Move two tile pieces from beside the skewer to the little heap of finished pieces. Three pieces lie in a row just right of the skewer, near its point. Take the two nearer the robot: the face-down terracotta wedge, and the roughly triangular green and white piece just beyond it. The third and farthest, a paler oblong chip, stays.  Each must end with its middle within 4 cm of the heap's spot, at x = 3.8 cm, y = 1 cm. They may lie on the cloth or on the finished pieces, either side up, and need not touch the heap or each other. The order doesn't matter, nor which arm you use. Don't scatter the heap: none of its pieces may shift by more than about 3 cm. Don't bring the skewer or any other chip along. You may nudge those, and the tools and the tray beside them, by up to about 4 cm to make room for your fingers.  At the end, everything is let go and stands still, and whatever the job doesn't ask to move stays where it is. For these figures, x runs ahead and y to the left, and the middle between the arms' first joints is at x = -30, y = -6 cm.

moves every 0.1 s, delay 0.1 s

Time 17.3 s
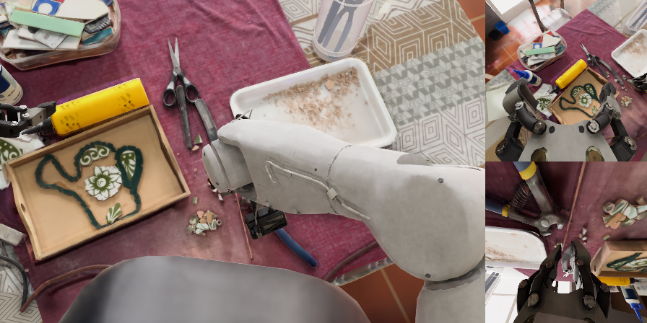C571 R492726320494599514410500457017e546611276 L411666339526556579595502468120e379677228

R504504505
R505504506501499500500
R505503506
R505503506501499501500
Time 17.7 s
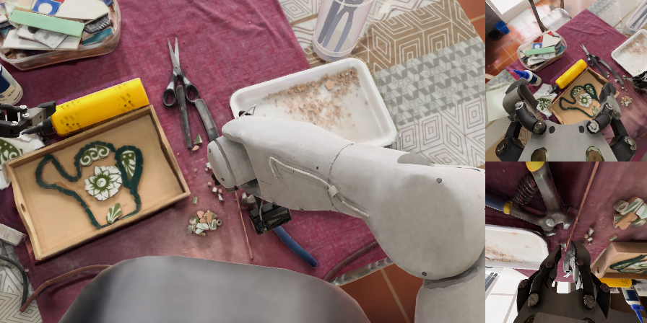C571 R493727322493599514410501456017e546612277 L411666339526556579595502468120e379677228

R503502505
R502501503
hold
hold
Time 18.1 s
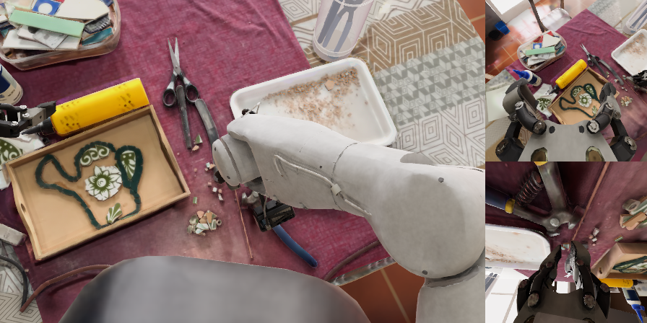C571 R494728324493599515411500455017e547613277 L411666339526556579595502468120e379677228

hold
R500503501
R501506500
R501507500
R500506500
R500505501
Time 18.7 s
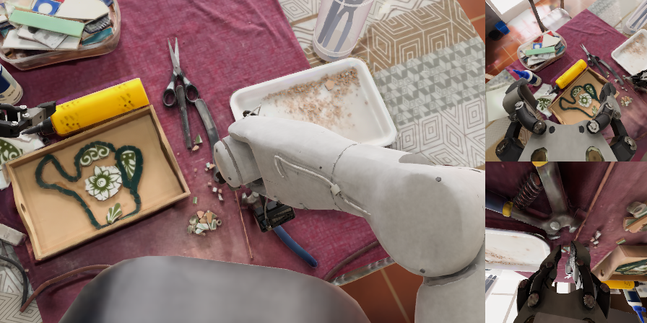C571 R495730324492599515411500455017e547614277 L411666339526556579595502468120e379677228

R498504502
R498503504
R497501504
R497501504
